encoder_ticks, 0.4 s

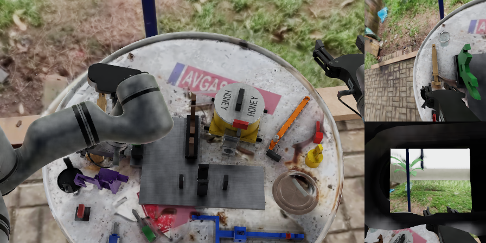R joints 24 122 -66 -122 -158 -68 170, 525 -222 254, 96 16 -25, 17 -99 2, 66. L joints -71 -91 130 76 125 103 -244, 403 216 43, 19 37 -91, 2 -93 -38, 51. Camera 12 29 846, 51 2 -86, 4 -100 0
2325,3437,1301,657,254,1273,3984,66,1236,1011,3531,2908,3475,3217,-724,51

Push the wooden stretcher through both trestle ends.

2325,3437,1301,657,254,1273,3984,66,1255,1004,3543,2892,3489,3188,-711,52
